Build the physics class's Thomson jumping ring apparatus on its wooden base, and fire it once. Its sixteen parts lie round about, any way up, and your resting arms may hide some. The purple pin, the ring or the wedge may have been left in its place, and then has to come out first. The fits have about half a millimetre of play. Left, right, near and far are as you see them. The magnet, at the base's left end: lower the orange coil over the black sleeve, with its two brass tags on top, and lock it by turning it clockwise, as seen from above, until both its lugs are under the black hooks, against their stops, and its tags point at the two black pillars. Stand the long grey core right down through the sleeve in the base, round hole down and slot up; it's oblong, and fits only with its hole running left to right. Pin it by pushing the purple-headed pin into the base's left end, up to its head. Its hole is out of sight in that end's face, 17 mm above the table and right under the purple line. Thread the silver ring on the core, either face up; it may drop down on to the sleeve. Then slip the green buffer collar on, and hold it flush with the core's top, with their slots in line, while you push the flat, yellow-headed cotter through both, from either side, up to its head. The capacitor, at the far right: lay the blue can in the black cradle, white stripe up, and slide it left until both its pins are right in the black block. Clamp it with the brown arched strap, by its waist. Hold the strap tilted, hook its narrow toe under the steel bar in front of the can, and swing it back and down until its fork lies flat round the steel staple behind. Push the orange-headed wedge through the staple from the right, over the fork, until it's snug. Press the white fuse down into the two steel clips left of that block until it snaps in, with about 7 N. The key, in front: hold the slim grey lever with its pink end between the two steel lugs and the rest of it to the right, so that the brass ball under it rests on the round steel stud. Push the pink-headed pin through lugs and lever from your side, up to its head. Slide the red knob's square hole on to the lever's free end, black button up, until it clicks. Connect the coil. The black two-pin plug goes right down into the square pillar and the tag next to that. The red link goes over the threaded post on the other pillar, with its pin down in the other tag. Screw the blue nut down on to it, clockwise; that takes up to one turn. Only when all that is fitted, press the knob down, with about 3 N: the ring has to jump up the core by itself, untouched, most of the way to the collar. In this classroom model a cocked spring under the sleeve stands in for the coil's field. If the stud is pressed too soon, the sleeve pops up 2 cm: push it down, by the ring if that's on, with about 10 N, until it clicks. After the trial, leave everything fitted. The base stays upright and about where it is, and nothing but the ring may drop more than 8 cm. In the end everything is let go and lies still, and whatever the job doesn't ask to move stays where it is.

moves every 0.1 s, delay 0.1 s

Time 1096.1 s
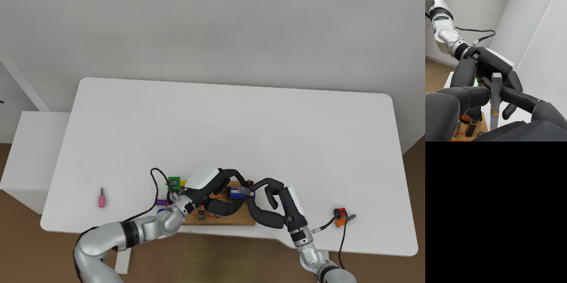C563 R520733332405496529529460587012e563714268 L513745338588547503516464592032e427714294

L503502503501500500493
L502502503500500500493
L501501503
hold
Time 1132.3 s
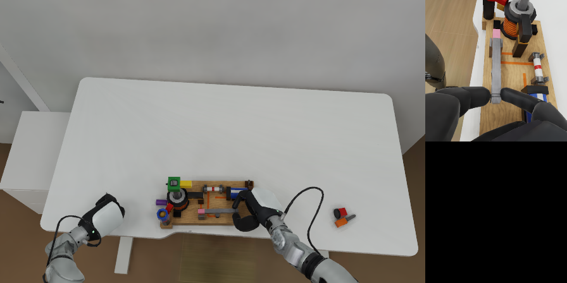C563 R511772332433574507500491600012e563713270 L410786337488570570597492524017e411719274

L530501468500505492490
L532502467500505491490
L533501467500504491490
L536499470501505490490
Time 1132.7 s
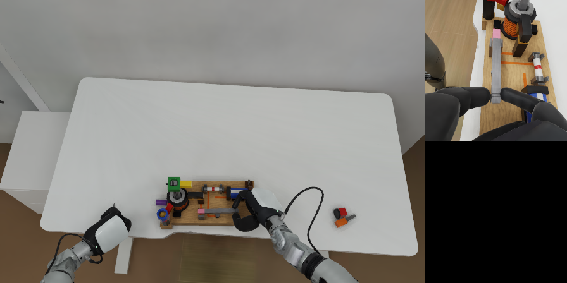C563 R511772332433574507500491600012e563713270 L421785326499570572596481520017e408716268

L538499471501505489490
L537499471500505489490
L538498473500505489490
L539497473500505489490
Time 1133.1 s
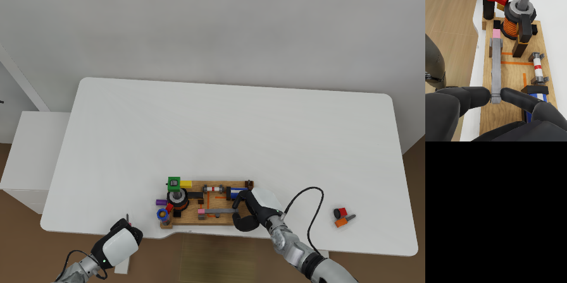C563 R511772332433574507500491600012e563713270 L432784319510568573594469516017e407716266

L540498473500505488490
L542498475500506487490
L544497477500506487490
L542496479501505487490
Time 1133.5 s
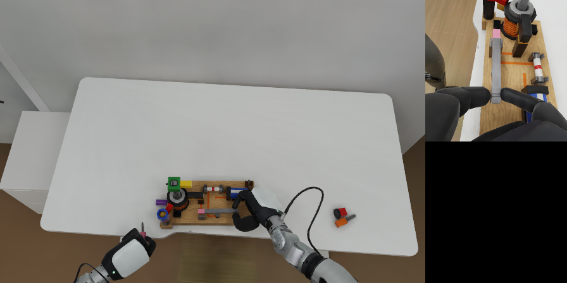C563 R511772332433574507500491600012e563713270 L444783312523565573589456510017e408720265

L543495481501505487490
L545494482501505486490e504517495
L543493484501505487490e505518495
L546492488501506486490
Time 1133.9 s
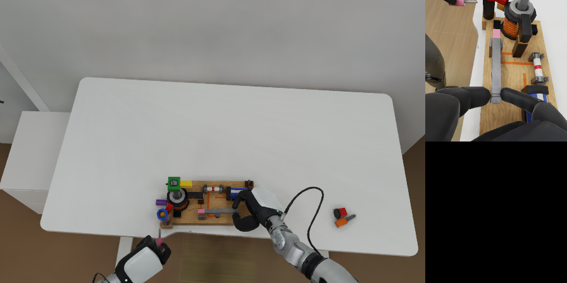C563 R511772332433574507500491600012e563713270 L456782308533560572584446507017e409725265

L548491492502507486490
L546493491501506486490
L540495495501506488490
L535495499500505489490
